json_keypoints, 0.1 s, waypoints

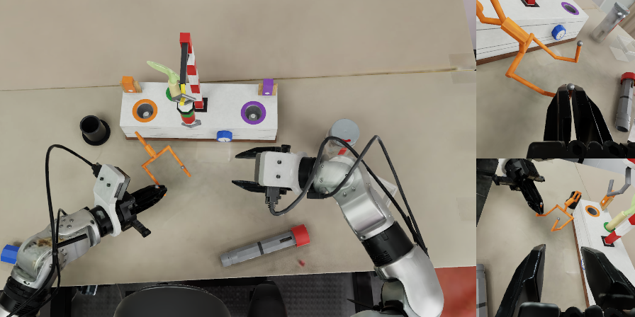R 291 -54 167, 17 88 -44, 97 -8 22, 36. L 273 86 87, 54 -72 -43, -59 -69 41, 4. Camera 79 -54 924, 29 0 -96, 1 -100 0
{"right": {"points": [270.2, -160.0, 219.9, 263.9, -52.2, 160.7, 318.4, -56.7, 173.2]}, "left": {"points": [207.6, 172.7, 139.1, 265.7, 78.0, 92.1, 280.0, 94.8, 82.2]}}

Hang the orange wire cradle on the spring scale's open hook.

{"right": {"points": [270.7, -159.6, 220.4, 263.7, -51.8, 161.2, 318.4, -56.2, 173.3]}, "left": {"points": [224.7, 178.4, 136.0, 284.8, 83.1, 93.6, 300.1, 95.8, 91.2]}}
